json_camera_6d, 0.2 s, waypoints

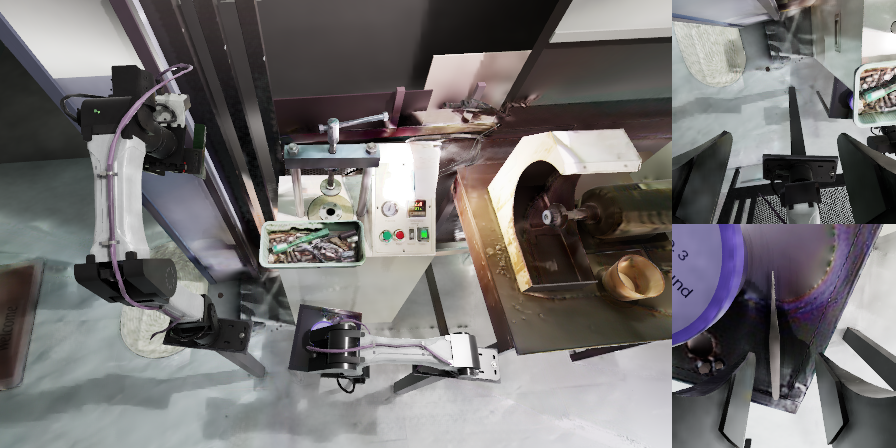R 40 451 1234, -11 -6 99, 98 -19 10, 50. L -334 -115 782, 2 3 100, 100 8 -2, 87. Camera 936, 2 -48 -88
{"right": {"position": [0.040, 0.451, 1.234], "rotation": [-0.181, -0.980, -0.076, 0.977, -0.189, 0.099], "gripper": 0.050}, "left": {"position": [-0.334, -0.115, 0.782], "rotation": [0.084, -0.996, 0.028, 0.996, 0.083, -0.020], "gripper": 0.087}}

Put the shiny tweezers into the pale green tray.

{"right": {"position": [0.033, 0.452, 1.247], "rotation": [-0.156, -0.981, -0.118, 0.977, -0.171, 0.127], "gripper": 0.050}, "left": {"position": [-0.334, -0.115, 0.782], "rotation": [0.084, -0.996, 0.028, 0.996, 0.083, -0.020], "gripper": 0.087}}
